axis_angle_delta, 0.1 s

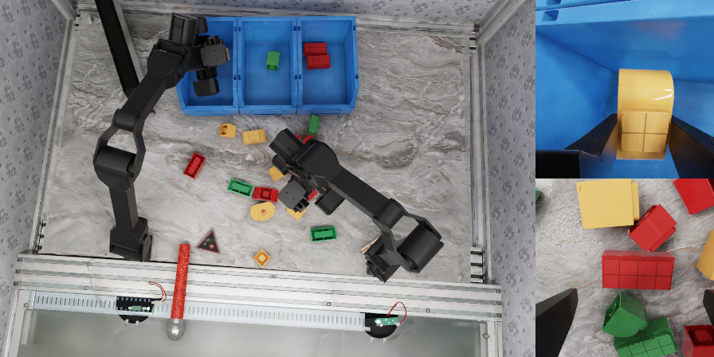R 175 -107 77, 0 0 -100, 65 76 0, 81. L 502 148 85, 50 -35 -79, -87 -21 -45, 27. Camera -53 -26 1223, 20 1 -98, 6 -100 0

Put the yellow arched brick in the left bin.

right position: 0.1 -0.1 -2.7; rotation: -0.02 0.02 -1.00 0.5; gripper: 8.1
left position: 1.2 0.1 -1.3; rotation: -0.01 -0.05 1.00 0.5; gripper: 0.0
